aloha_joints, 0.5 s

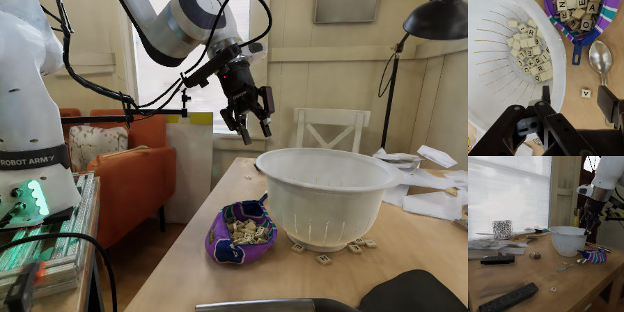R joints -13 -8 -1 -151 -50 153 0, 459 -139 194, 21 -39 -90, -46 77 -44, 54. Camera 190 -650 307, 37 89 -26, 92 -38 1
[-0.220, -0.140, -0.013, -2.637, -0.870, 2.678, 0.006, 0.61]

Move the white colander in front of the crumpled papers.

[-0.236, -0.131, -0.004, -2.626, -0.895, 2.694, 0.030, 0.61]
